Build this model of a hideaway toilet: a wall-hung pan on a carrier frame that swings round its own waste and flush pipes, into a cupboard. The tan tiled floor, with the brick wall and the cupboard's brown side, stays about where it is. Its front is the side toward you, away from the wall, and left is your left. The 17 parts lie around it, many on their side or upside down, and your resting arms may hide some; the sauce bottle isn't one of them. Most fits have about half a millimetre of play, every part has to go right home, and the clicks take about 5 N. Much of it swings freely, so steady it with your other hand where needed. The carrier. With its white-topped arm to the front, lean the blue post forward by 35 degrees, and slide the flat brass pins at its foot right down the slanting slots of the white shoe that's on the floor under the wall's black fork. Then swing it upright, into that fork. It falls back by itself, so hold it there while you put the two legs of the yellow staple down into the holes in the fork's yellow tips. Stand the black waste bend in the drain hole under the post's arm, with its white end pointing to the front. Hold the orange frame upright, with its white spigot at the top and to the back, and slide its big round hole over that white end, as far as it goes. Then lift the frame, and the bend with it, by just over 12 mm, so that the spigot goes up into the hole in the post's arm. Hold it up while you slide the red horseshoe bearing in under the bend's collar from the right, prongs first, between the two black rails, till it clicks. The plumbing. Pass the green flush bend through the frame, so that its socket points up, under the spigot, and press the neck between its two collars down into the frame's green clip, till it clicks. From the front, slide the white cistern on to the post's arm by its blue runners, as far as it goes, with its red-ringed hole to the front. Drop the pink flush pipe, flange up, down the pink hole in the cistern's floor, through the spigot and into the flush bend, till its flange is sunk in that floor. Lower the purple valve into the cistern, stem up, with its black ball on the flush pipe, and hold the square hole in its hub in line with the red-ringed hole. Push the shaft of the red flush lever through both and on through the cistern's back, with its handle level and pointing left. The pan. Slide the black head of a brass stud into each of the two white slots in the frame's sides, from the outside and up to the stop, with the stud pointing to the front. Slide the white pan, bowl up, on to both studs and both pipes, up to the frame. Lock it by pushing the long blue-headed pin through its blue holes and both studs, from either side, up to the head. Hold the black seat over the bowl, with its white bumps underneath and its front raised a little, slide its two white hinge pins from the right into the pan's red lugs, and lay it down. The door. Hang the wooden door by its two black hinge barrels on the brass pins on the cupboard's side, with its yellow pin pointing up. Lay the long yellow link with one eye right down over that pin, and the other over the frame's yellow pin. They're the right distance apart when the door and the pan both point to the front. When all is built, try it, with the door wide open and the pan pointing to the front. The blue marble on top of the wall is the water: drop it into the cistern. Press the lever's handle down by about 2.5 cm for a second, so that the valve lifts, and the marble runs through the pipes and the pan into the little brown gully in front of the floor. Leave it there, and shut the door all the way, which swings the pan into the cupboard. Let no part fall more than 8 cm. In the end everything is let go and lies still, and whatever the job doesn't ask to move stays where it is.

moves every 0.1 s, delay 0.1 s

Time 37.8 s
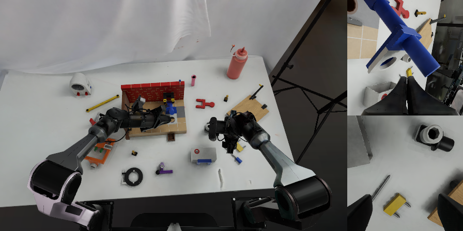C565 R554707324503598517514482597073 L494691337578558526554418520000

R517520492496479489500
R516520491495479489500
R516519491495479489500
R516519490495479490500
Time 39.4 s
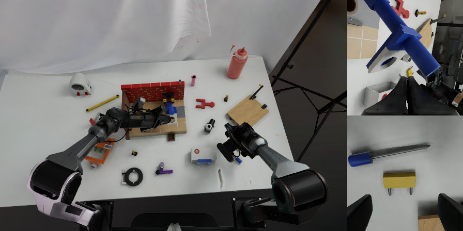C565 R567719320522596517445498584073 L494691337578558526554418519000

R502510494497499500500
R502509494497500500500
R501509494
R501508494
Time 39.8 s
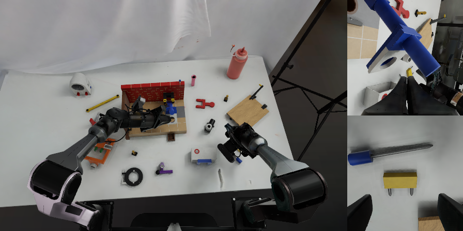C565 R568720320522596516444499583073 L494691337578558526554418519000

R501507495
R500504497
R500502498
hold
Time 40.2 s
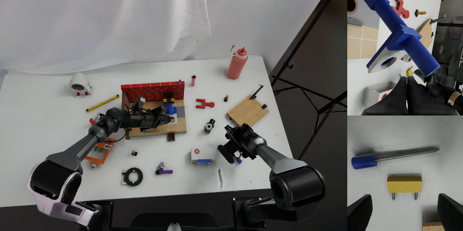C565 R568722319522596514444500583073 L494691337578558526554418519000

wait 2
L504505502
L509509504
L512513505
L514513506
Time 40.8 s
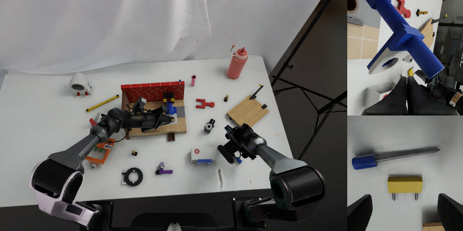C565 R568722319522596514444501583073 L495694337577558525555419520000

L509502511
L504493515
L501487517
L500487515
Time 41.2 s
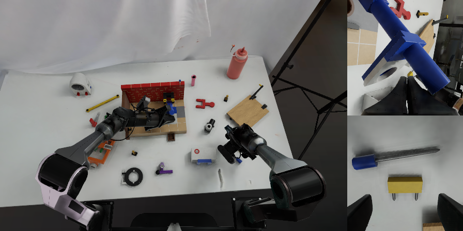C565 R568722319522596514444501583073 L498695339577558526555419519000

L499488514
L499487515
L499486516
L500486517
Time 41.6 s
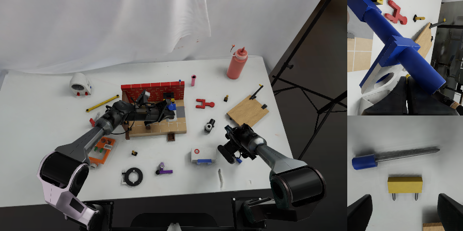C565 R568722319522596514444501583073 L497691344577559525555419519000

L500486517
L500486517
L499488518
L498488520
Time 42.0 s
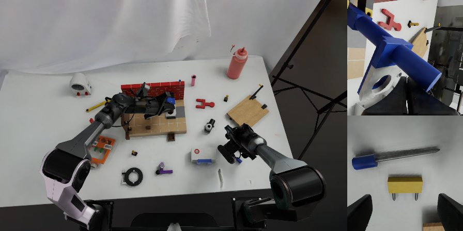C565 R568722319522596514444501583073 L498687349577558526555419519000

L497489522
L497489522
L497491523500500500500
L497492522
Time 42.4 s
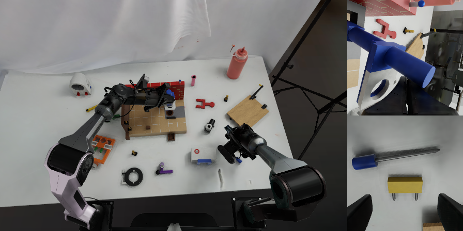C565 R568722319522596514444501583073 L498684356577558526555418519000

L497495516
L497497512
L497497512
L498498509
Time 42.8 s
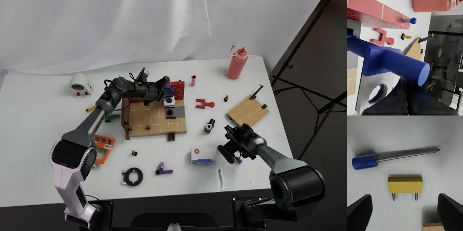C565 R568722319522596514444501583073 L497682361577558526555418519000

L497498509
L497499509
L497498510
L497498510
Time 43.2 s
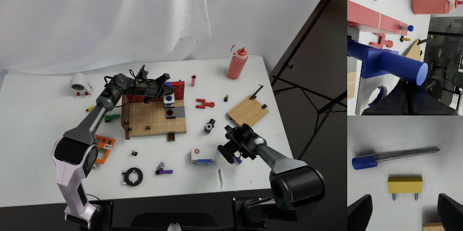C565 R568722319522596514444501583073 L497681364577558526555419519000

L497498510
L497499510
L497499507
L497500504
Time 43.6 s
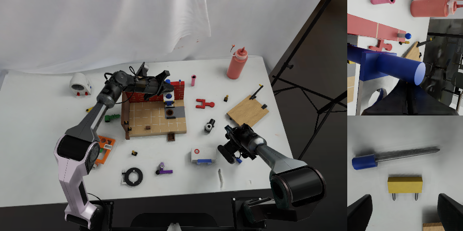C565 R568722319522596514444501583073 L497681366577558526555418519000

L497500503
L497500502
L497500502
L497500502
L498500502
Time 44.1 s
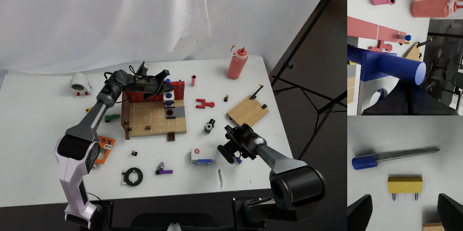C565 R568722319522596514444501583073 L497681367577558526555419519000

hold
hold
hold
hold
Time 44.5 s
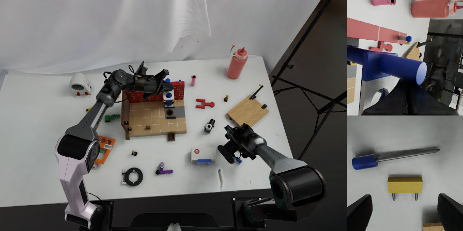C565 R568722319522596514444501583073 L497681367577558526555419519000

R501509501
R502516502
R503519503
R503513503
R503511503
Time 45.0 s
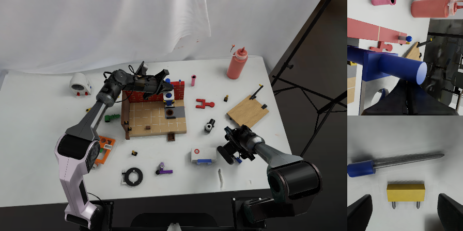C565 R569726319522597513445501583073 L497681367577558526555419519000

R502510503
R503510503
R502506503
R502506502
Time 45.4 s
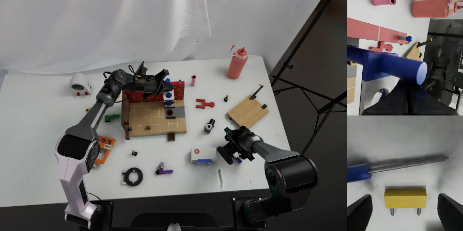C565 R569729320522597514445501583073 L497681367577558526555419519000

R502507502
R502508502
R502507502
R502505502
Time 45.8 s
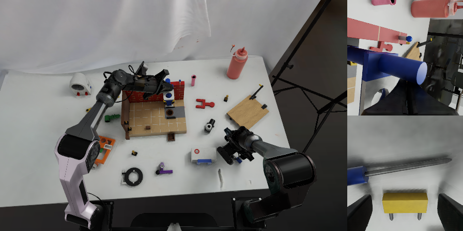C565 R570732320522597514445501583073 L497681367577558526555419519000

R502503501
R501501501500499499460
R501500500500499499460
R501500500500499500460
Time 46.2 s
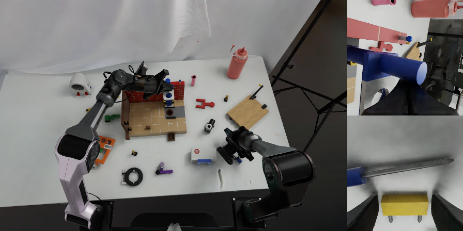C565 R570733320522597514445500583054 L497681367577558526555419519000

R500500500500499500460
R500500501500499500460
R500500500500500500460
hold
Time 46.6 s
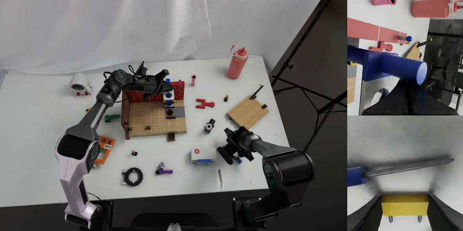C565 R570733320522597514445500583049 L497681367577558526555419519000

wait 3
R500492500
R499484499
R499477500
R500472501
R499478503
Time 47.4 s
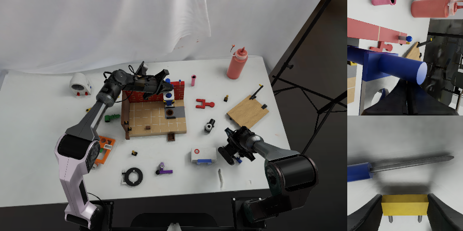C565 R570729319522597513444501583049 L497681367577558526555419519000

R499486504
R499492503
R499493504
R499493504
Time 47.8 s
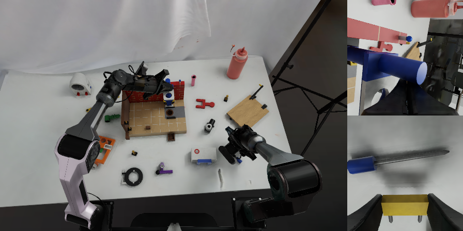C565 R570726319522597513444502583049 L497681367577558526555419519000

R499493504
R499495504
R499497502
hold
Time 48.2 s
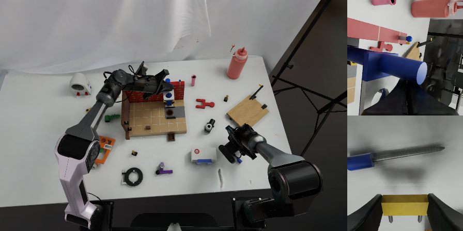C565 R570725320522597514444500583049 L497681367577558526555419519000

hold
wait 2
R496489503503502503490
R492478505505505506490
R486464507508507510490
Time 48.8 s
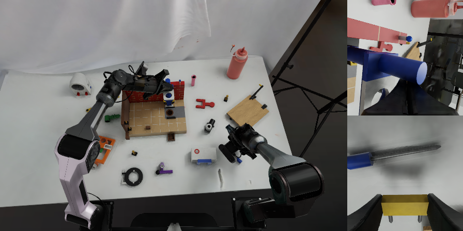C565 R569723321520597516446498584049 L497681367577558526555419519000

R483456508509508513490
R476453507510507517490
R470453506510506519490
R464464508509505519490
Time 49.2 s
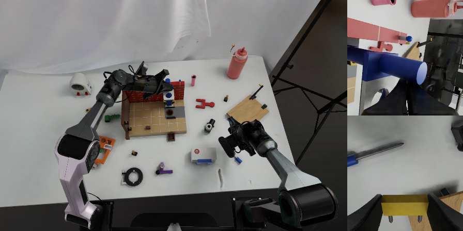C565 R563708324507597525455480587049 L497681367577558526555419519000

R461475511508506519490
R468486510506504514490
R466491513506505514490
R462494517507507516490
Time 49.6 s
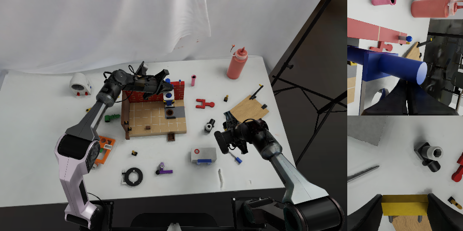C565 R552701325491595531464468587049 L497681367577558526555419519000

R464495517507507515490
R462497518506508516490
R460499518504509517490
R465500515503508514490
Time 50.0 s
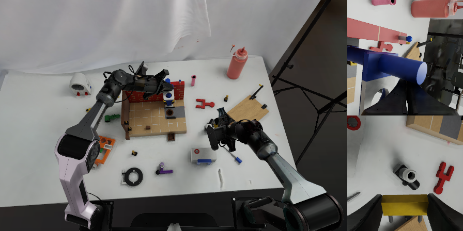C565 R541699329478590538476457587049 L497681367577558526555419519000

R464498515503510516490
R461497516503511517490
R469498514503509514490
R467498514502510516490
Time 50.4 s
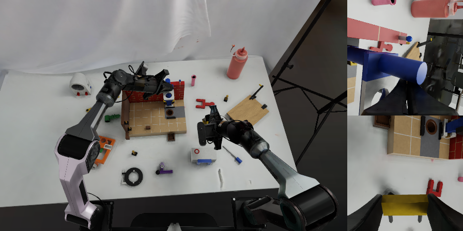C565 R529698333468584543491452587049 L497681367577558526555419519000

R463497514502512518490
R459497514501514520490
R459496514500516521490
R462496513500517521490
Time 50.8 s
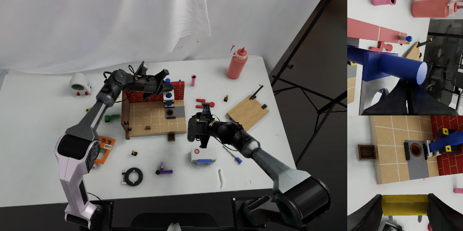C565 R517697335458577548510451587049 L497681367577558526555419519000

R464496513499517521490
R467497512499518520490
R469499511498518519490
R472499510498519519490
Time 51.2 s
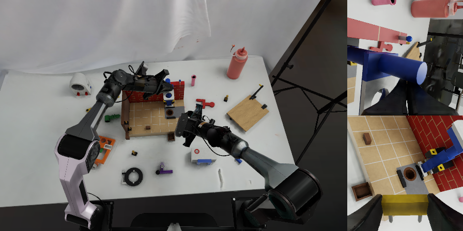C565 R505697338452568555535458584049 L497681367577558526555419519000

R473499509498519519490
R476500507498520518490
R480502507498520516490
R484505505498520515490
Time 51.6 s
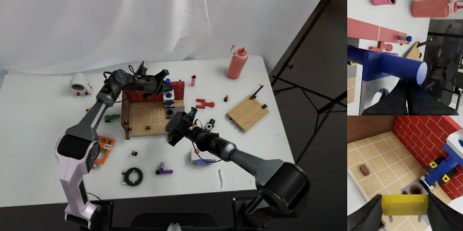C565 R496697339450560562559471575049 L497681367577558526555419519000

R487506504497520514490
R489507503497521515490
R491509501497522515490
R495510499498522514490
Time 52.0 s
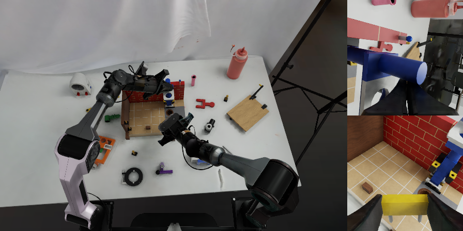C565 R491699338455556570577484562049 L497681367577558526555419519000

R497511498498522513490
R501512496499523512490
R503513494499523511490
R507513494501524510490
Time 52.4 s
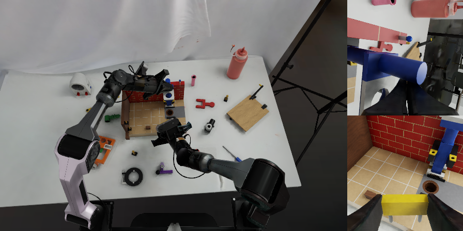C565 R489703336465553578591498542049 L497681367577558526555419519000

R509512495502524509490
R510501512507521507490
R510491529512518504490
R508488530512513502490
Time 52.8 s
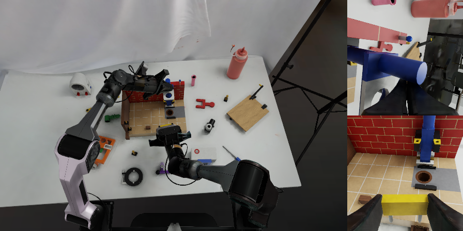C565 R490705336479548585598506521049 L497681367577558526555419519000

R509485534512510500490
R508483538512507499490
R508481541513506498490
R506486530511504497490
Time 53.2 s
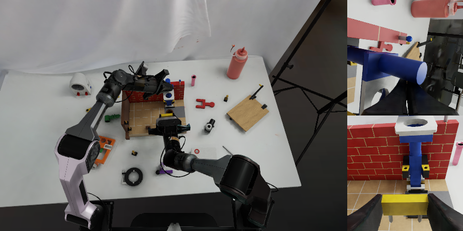C565 R492701347487538592599507511049 L497681367577558526555419519000

R506489527509503497490
R505492525508503497490
R505492525507503497490
R505493522507502497490
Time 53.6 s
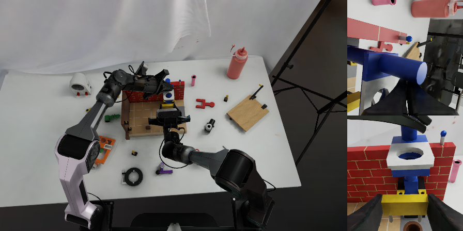C565 R492697356491530595600505508049 L497681367577558526555419519000

R504495516505501497490
R504497514504501497490
R503499513504501497490
R502500512503501497490
